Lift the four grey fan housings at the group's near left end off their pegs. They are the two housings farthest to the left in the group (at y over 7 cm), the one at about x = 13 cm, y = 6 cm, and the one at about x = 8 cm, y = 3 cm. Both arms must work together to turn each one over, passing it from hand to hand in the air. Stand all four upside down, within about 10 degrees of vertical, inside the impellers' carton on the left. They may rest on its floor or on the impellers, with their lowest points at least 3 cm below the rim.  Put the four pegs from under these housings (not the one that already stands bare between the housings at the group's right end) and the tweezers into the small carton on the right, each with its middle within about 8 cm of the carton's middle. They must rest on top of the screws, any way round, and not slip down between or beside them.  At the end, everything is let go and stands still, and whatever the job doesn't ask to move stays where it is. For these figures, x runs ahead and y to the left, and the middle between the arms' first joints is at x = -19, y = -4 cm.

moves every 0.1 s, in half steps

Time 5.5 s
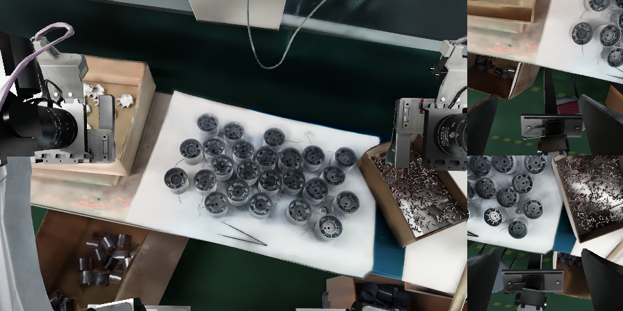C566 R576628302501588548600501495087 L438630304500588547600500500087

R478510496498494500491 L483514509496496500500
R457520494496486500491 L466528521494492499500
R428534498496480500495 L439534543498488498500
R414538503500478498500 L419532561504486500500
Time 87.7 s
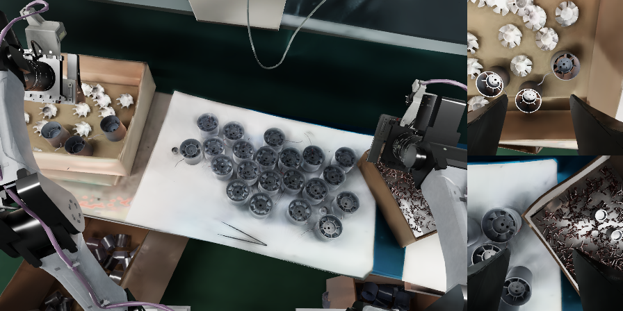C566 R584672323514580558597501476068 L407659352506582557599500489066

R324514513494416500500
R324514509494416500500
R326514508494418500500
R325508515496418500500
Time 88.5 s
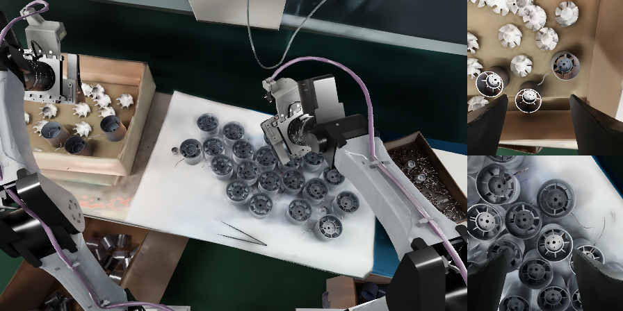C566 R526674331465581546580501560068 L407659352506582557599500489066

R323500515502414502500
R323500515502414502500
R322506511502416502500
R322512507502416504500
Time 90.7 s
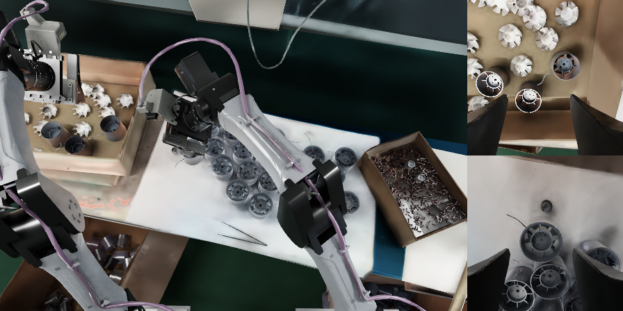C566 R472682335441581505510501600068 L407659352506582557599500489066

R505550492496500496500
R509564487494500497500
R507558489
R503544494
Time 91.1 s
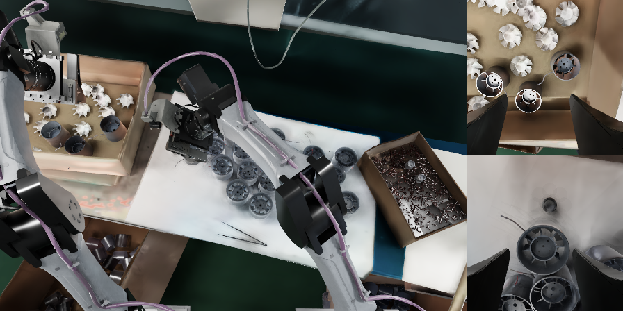C566 R472691334443582503510503599068 L407659352506582557599500489066

R502534496
R502526498
R502526498500502500500
R500518500
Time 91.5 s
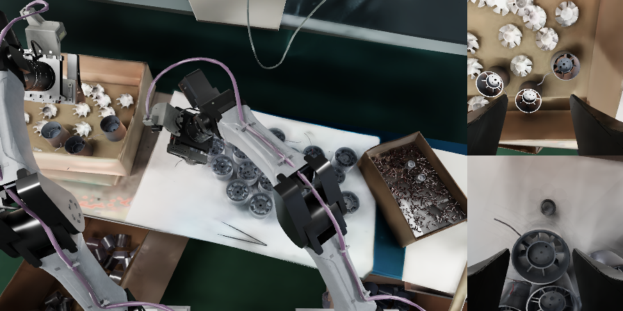C566 R472695335442581504509502600068 L407659352506582557599500489066

R500512500502502500500
R500508500
R502508498
R504506498
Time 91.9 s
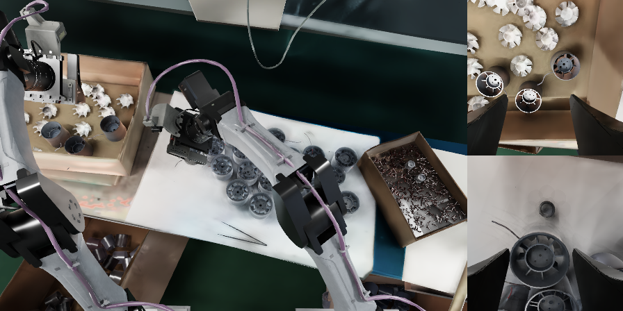C566 R471695335441581504509502600068 L407659352506582557599500489066

R504504498
R504504498
R504504498
hold
hold
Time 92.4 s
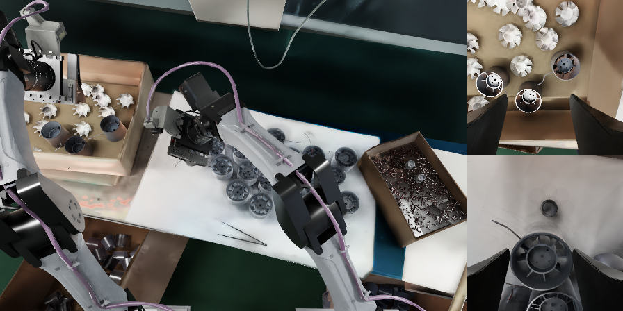C566 R472697334442581503509502600068 L407659352506582557599500489066

R502494502
R502494502
R500492504
R500490502
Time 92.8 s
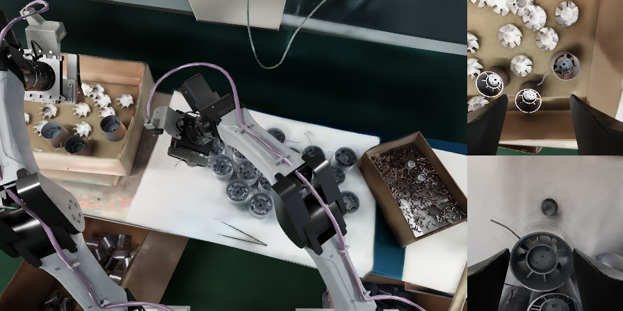C566 R472697334442582504510502599068 L407659352506582557599500489066

R498488504
R498488502
R498488502502498502468
R498488502502498502468
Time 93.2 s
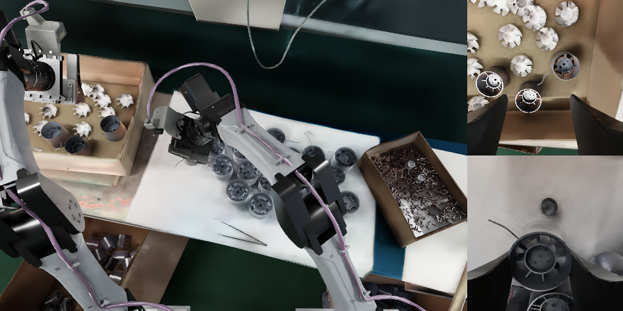C566 R472697334442582504510502599054 L407659352506582557599500489066

R498488502502498502482
R498492502502498502482
R498492502502498502482
R493468509504498504490
R487446517506500505490
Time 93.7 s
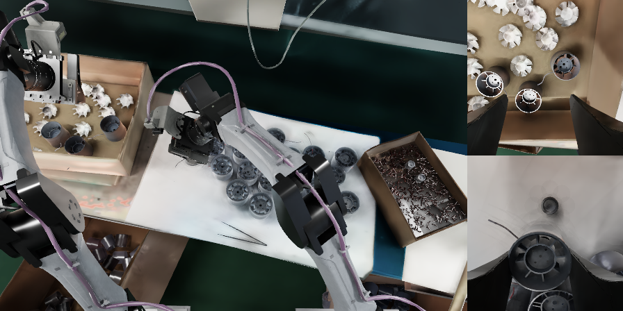C566 R472696334443582504510503599055 L407659352506582557599500489066

R488418523509500507490
R494408525507502507490
R513400509497504508490 L508498497501496494512
R526394496489508509490 L515496493503494488512
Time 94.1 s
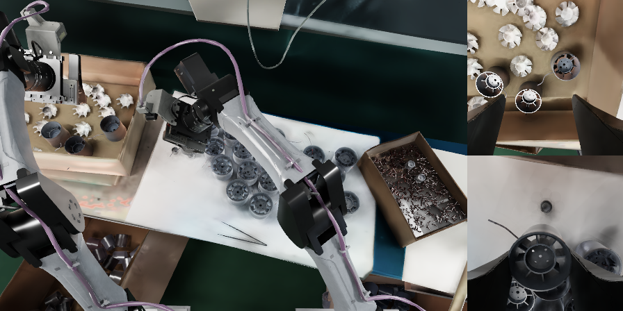C566 R472680334442581504510503599055 L407660352507582556599499490074

R525408492472516528490 L534492493508486471507
R518418501460524547490 L550480496512478457500
R514430495447530561490 L568466500517470438500
R512444479435528564490 L581462503520464424500
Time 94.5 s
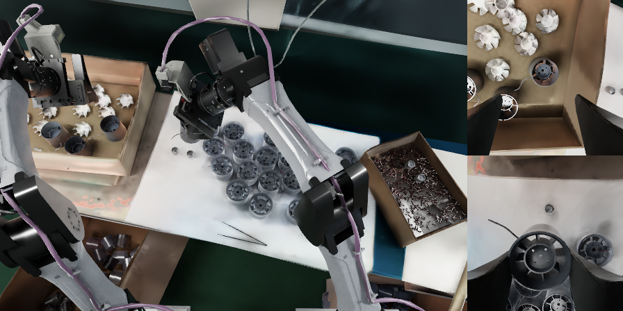C566 R476666337425566503520518596055 L413661353516577562598480499077

R507450465429526564490 L592460498517462412500
R501448462425524566490 L599458490512464405500
R503446462427520562490 L603454479504470399500
R509450459424516554490 L602448469500476398500
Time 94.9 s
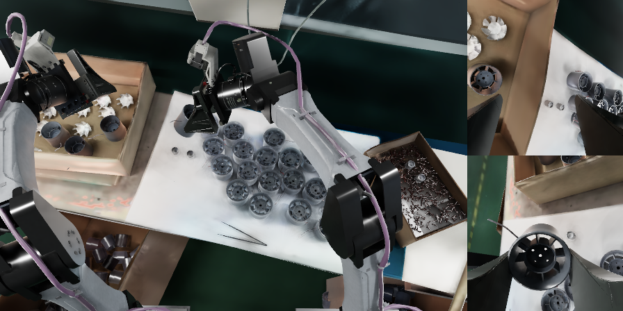C566 R476657336407536503520545587055 L427657352532560573580442512077

R513460463428512546490 L601446458493482396500
R515470467429510538490 L600444446489488395500
R516486473428510532490 L597442432483494393500
R516498479428510528490 L596442420477500394500
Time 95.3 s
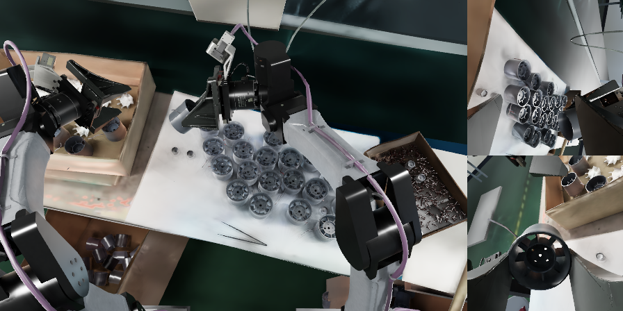C566 R476649334401511503509564577055 L441652345551540576543412518077

R517502483426512526490 L595446406467510394500
R517502489424512526490 L596450396461518397500
R517484493424514532490 L592452400460524405500
R518470499425518538490 L589452406457528411500
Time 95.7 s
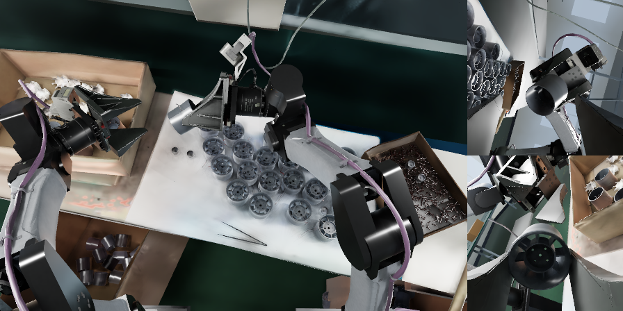C566 R477643330401491505497577564055 L454647331569520570502404526077

R519474510427518534490 L578458445464522435500
R518476525432518532490 L569466480470514454500
R514492529450516520490 L542478497476508472500
R510510529461514511490 L520488498480504482500
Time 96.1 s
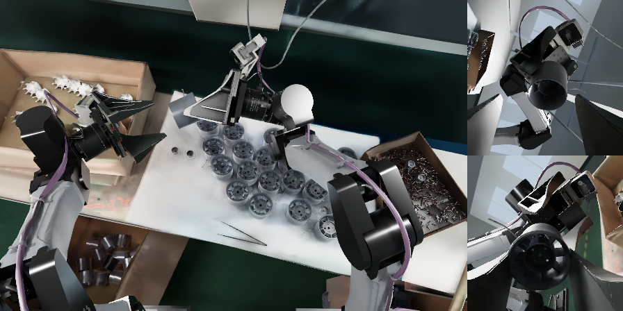C566 R479636330403479513487588545055 L463643328577511563484408536077

R508524525472510504490 L508494499487500489500
R508524523482510503490 L508496497492500495500
R508524521488508501490 L508498497494502497500
R508526519490508501490 L508498497
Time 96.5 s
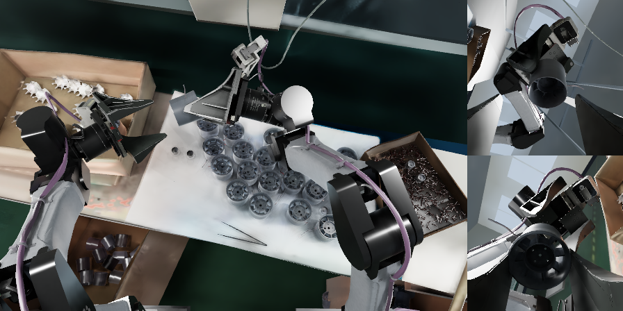C566 R479635331404478516486590540055 L463642328577511563481410539077

R507526517492506499490 L506498500
R505524516492504499490 L504498500
R503520512494502499490
R499518506
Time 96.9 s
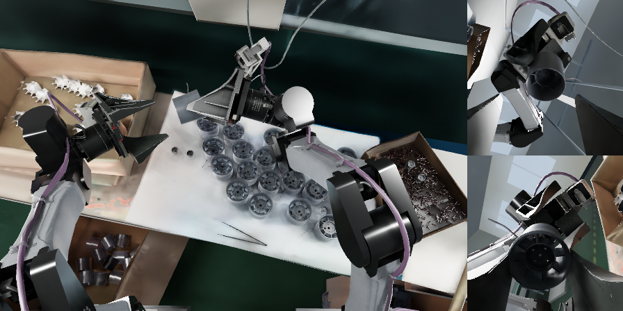C566 R480638332404479519487592538055 L464643327577512562481411541077

R498510502
R500504500
hold
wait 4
L522494502
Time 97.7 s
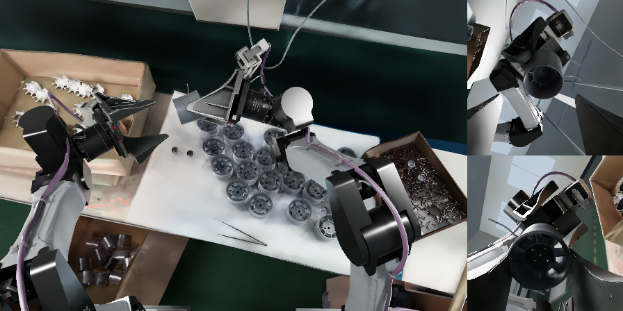C566 R480638333404479519487592537055 L464642327578512562481411541077

L547490506502502500500
L551492512
L542500519
L528508522494492499500
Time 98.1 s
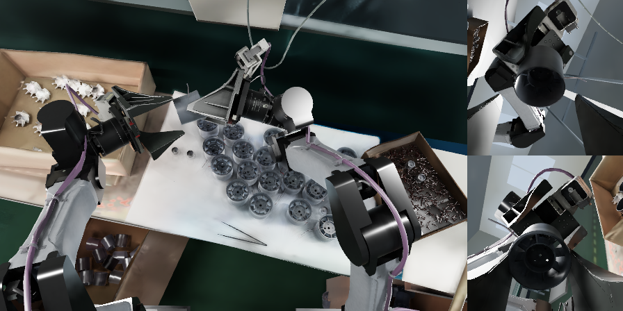C566 R480638333404479519487592537055 L473640328580510559483410539077

L522508522494492499500
L516510523494492499500
L514508521496492500500
L506508520498492500500
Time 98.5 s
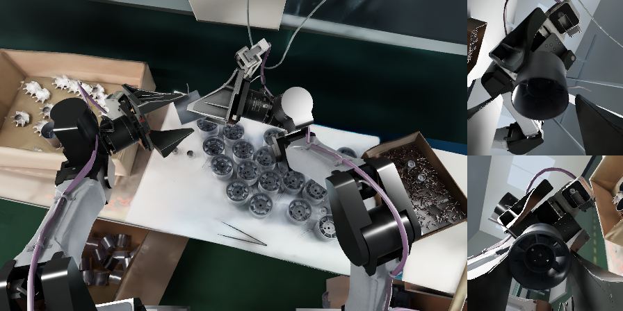C566 R480638333404479519488592537055 L477640329579511560482410540077

L499506518498492500500
L495506516498492500500
L495508514498494500500
L497506512
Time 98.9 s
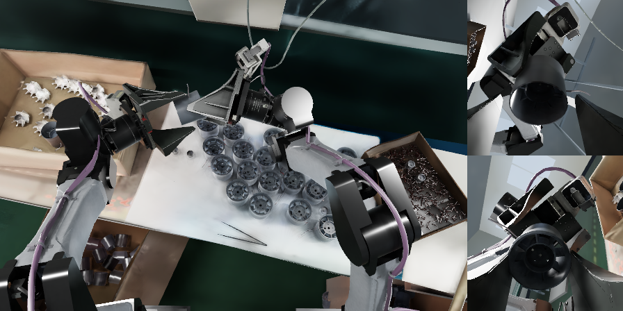C566 R480638333404479519487592537055 L478640330578512561482410540077

L497506510
L497506510
L499506508
L499506506
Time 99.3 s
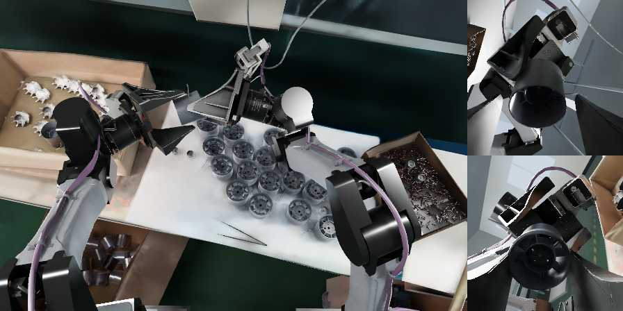C566 R480638333404479519487592537055 L477640331577512562481410540077

L498504504
hold
hold
hold
hold
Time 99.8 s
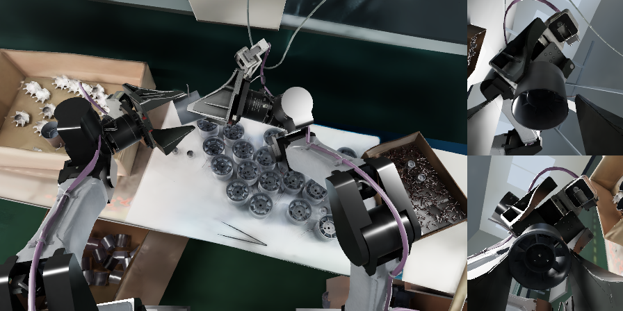C566 R480638333404479519488592537055 L477641332577512562481411541077

L500498500502500500460
L500498500502500500460
L500500500500500500476
L500502500500500500484
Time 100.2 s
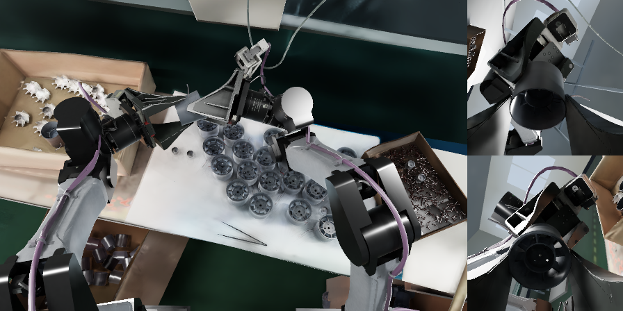C566 R480638333404479519488592537055 L477641332577512562481410540053

L500500500500500500484
L500502500500500500484
R500500500502502500520
R500500500500502500520
R500500500500502500516
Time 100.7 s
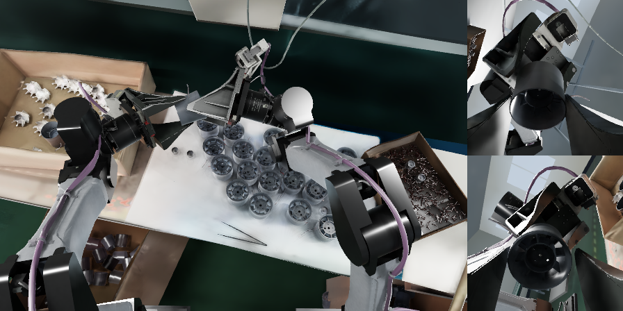C566 R480638333404480519488592537073 L477641332577512562481410540053

hold
hold
hold
R517482507506502501500 L478490496502498500490
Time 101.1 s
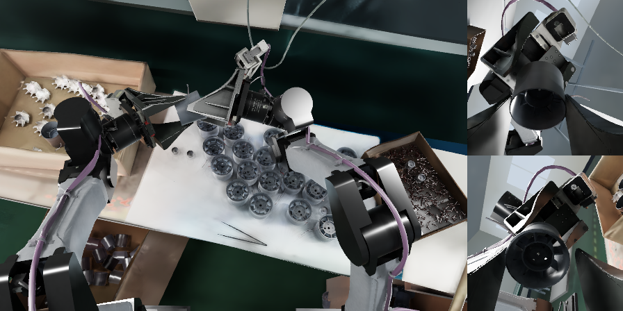C566 R480639333404480519488592536074 L477641332577512562481410540053

R535466515510504503500 L455482494506494501490
R537470515514502495500 L433488492506496503490
R531474505517496487500 L419496487505500508490
R505484492526492474500 L424506508517498531490
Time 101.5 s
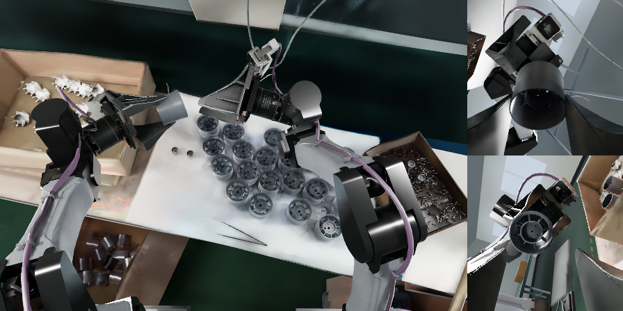C566 R485644337404488524496595530074 L466641332574515566480412543053

R489478487539490467500 L437514533531494554490
R477480488553490461500 L440524553540492575490
R471484492561490461500 L433532564543488587490
R463496495565488457500 L421540563542488595490
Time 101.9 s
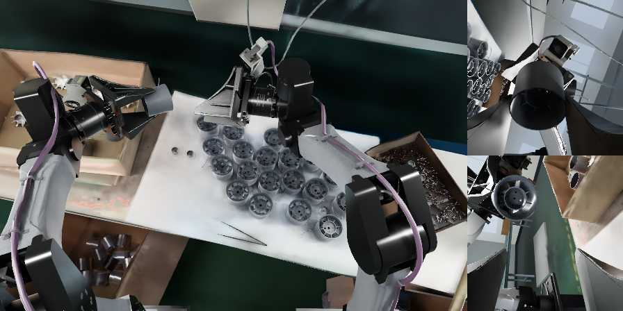C566 R484652337403513520519593531074 L458644340565529570507406533053

R456506500564488453500 L414546557534492599490
R454512508570488444500 L407548546527498602490
R455522516573488438500 L403548536523504604490
R454538526572488430500 L400546522517512605490
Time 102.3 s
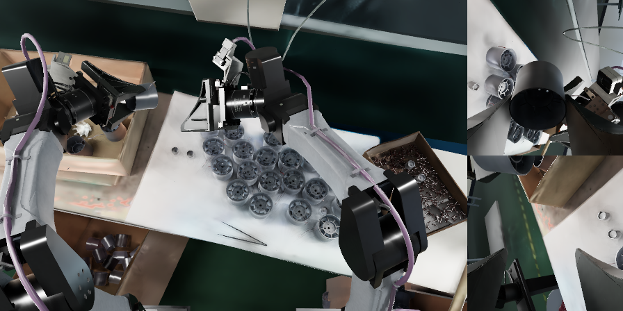C566 R477658333411541517544576548074 L447651346547549573549416525053

R454560532568492424500 L397544511511518603490
R455576538564494420500 L396538499504526602490
R455576542559496419500 L395534491498530600490
R450576546554500421500 L398530480492538595490
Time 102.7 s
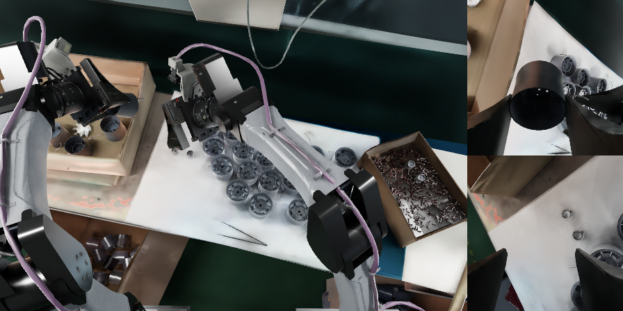C566 R469672333434571525565538565074 L435656345529569566583448517053

R444574549550502426500 L401528472488544591490
R455552544540506445500 L407542468479548586490
R471530539531508461500 L409556465471550581490
R487498531523508482500 L427586472461540561490
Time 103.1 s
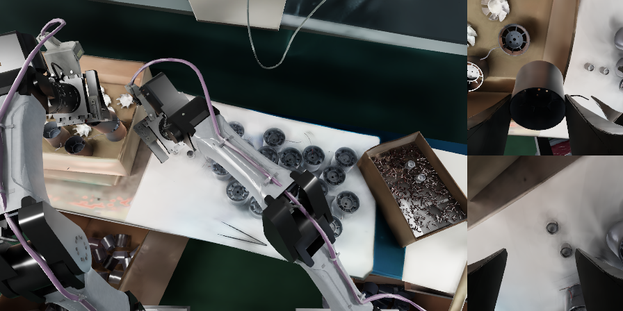C566 R462685335458584535572507570074 L423663340513585551599484501053

R493480531518506495500 L446608480456530546490
R492476521512502501500 L464598483460518529490
R487480513508500503500 L478576482467512519490
R487486509506500503500 L485534487483506513490
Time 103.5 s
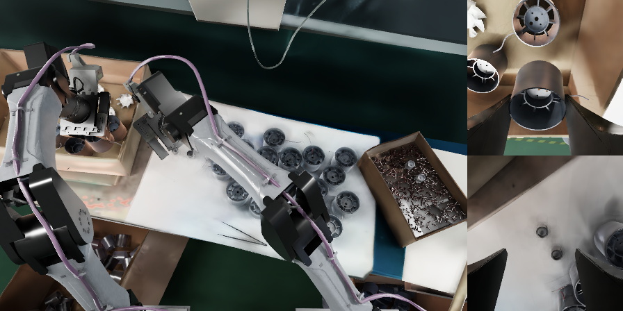C566 R462683338461583540573502568074 L418679337505595531600497494053

R487486507506500503500 L488506495495504508490
R489488507 L494496497499504506490
R490492505 L498496498
R492496503 L498496498
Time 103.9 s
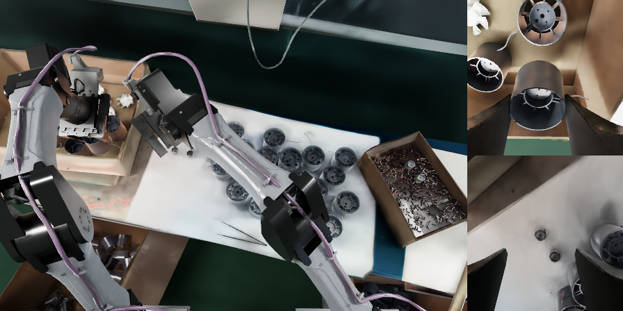C566 R462682339460582542573501568074 L417680337503596529600499493053

R494500500 L500496498
R496502498 L500496498
R498502498 L500496498
L500496498
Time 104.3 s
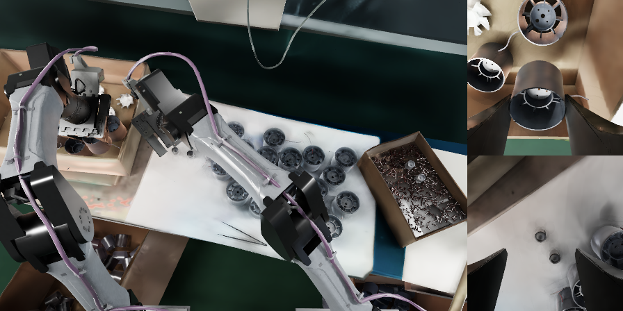C566 R461682339460581542573501568074 L417680337503596529600500492053

L500496498
L500496500
L500496500
hold
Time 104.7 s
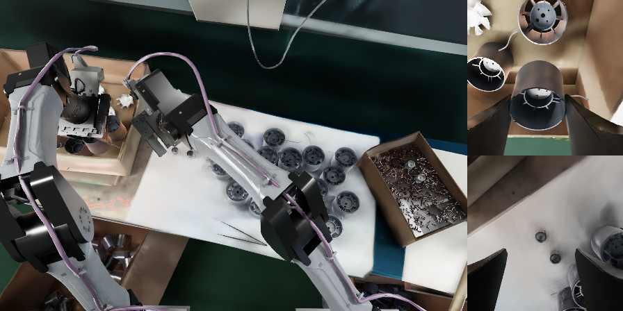C566 R461682339460581542573501568074 L417680337502596529600500491053

hold
hold
R503532494496500498470 L503532492494500499490
R507566489494500497470 L507564485490500497490
R513588483491498493484 L507580483490500497490
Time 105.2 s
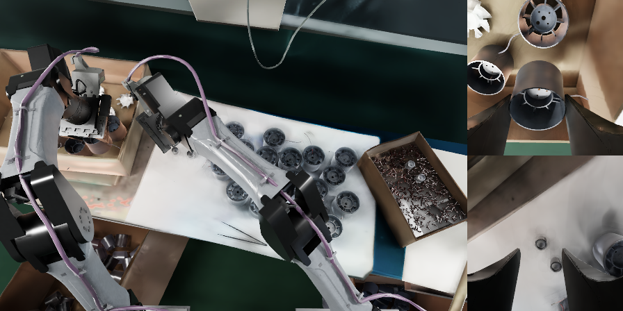C566 R460686340459580543573501568044 L417682337502595530600500491053

R516586481491498491500 L506586481488500497490
R511566485494498495500 L505578486490500497490
R509560485494500495500 L505572488492500497490
R511558485494500495500 L505562488494500499490
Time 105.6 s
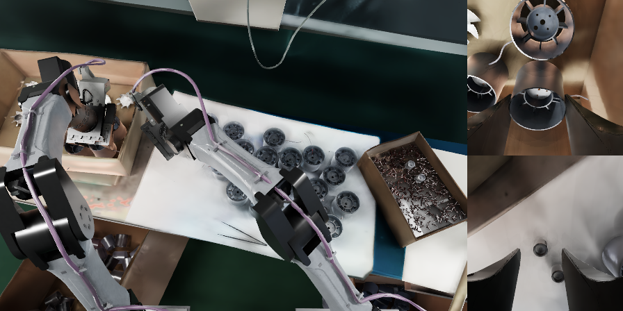C566 R460694339459581543573501568044 L417690337502596529600500491053

R511556487494500495500 L505554488494500499490
R511550487494500495500 L503544490
R511544489496500496500 L503534494496500498490
R509534491 L503532494
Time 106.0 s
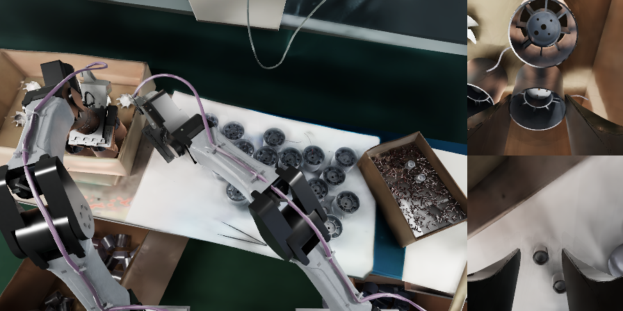C566 R460698340459580543573501568044 L417692338502595530600501491053

R509526491496500496500 L503530490
R509520491 L505532486494500497490
R509520491 L505532486494500497490
R511520489496500496500 L505530488494500499490
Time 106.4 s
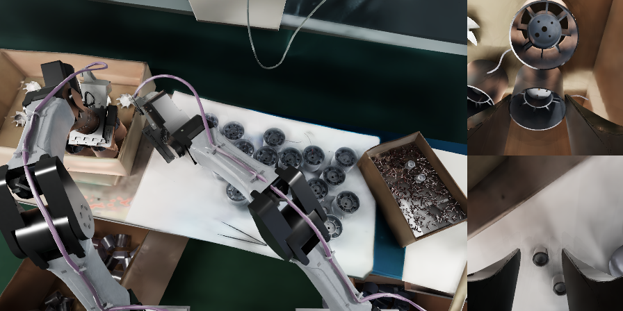C566 R460698340458580544573501568044 L417693338502595530600501491053

R511520489496500496500 L505528488494500499490
R511520489494500495500 L503524490494500499490
R511520489494500495500 L503516494
R509516491496500496500 L502510496
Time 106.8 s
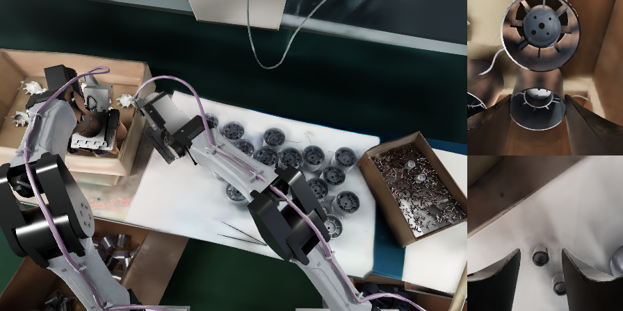C566 R460699339459580543573501568044 L417695336502596528600500491053

R507514493 L502506498
R505510494 L502506498
L502504498
L502504498
L500506498
L502506498
L502504498
L502504498
L502504498
L500504498
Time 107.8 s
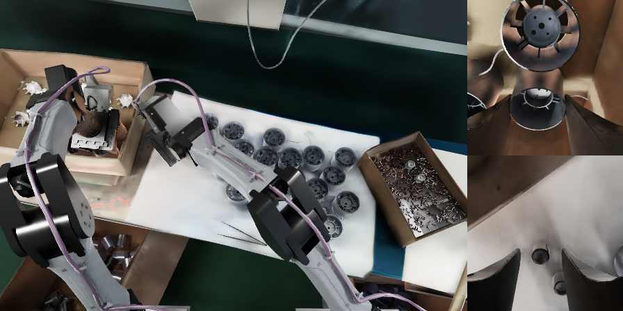C566 R461701338460582542573501568044 L417695336502596528600500491053

R500498500500500500460 L500504498498500498514
R500498502500500500460 L502504498498500498514
R500498500500500500477 L500502500500500498511
R500498500500500500485 L498492504
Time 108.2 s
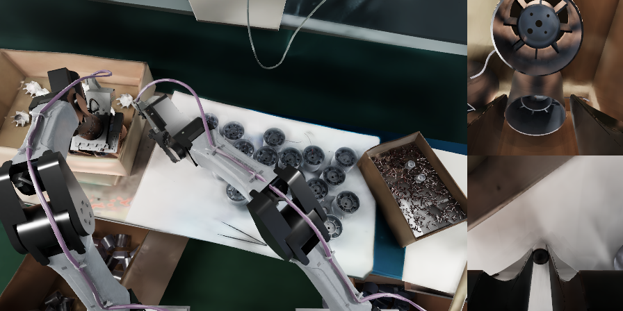C566 R461701338460582542573501568016 L418698335503597526600499491066

R500498502500500500484 L499486506
R500498500500500500484 L499486506
R493462509504500506490 L495458514510498503500
R485428515509500509490 L492430525514498505500
R489390517509500509490 L486400519514498505500
R490352523511502511490 L481374514516496505500
